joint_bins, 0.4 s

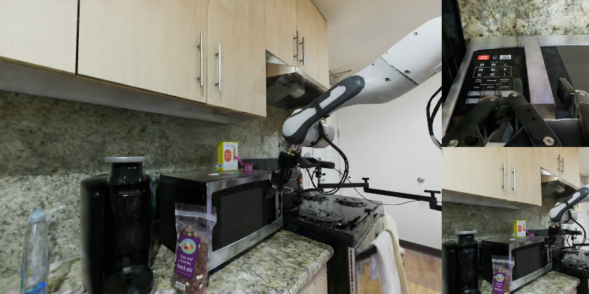R joints -3 -2 -33 -122 8 140 -22, 515 -344 220, 33 -10 -94, 31 95 0, 44. Camera 365 438 373, 47 -88 5, -88 -48 -1

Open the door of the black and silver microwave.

128 134 128 132 132 127 126 96
